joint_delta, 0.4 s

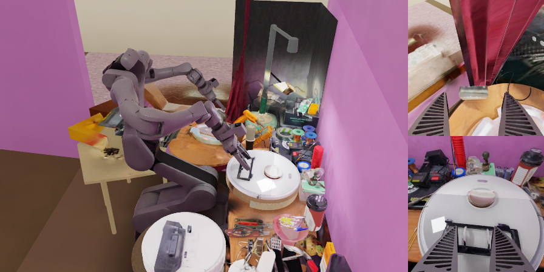R joints 20 -68 -116 -130 132 -13 -62, 577 -202 306, 60 -1 -80, -2 -100 -1, 73. L joints 115 42 -37 -110 -94 53 55, 387 620 139, 43 37 -82, 65 -76 0, 118. Camera 505 -1552 1370, -8 82 -56, 99 10 0

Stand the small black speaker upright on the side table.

R746488358432614494482501 L433521599636610439386501
